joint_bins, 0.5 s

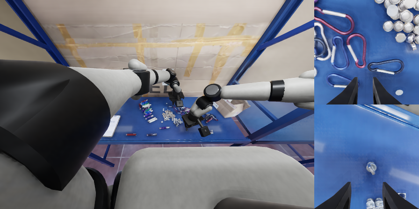R joints -69 56 -87 -113 -58 -48 -46, 338 -137 45, -1 0 -100, -35 94 0, 32. L joints -68 -8 -76 -38 -32 -43 -61, 530 -76 43, 0 1 -100, -7 100 1, 15. Torso joints 686. Base. Camera 67 59 532, 68 -1 -73, -1 -100 0

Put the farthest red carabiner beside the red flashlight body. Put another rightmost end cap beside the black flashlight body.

128 127 128 129 127 130 128 92 128 127 128 128 128 128 129 41 128 128 128 128
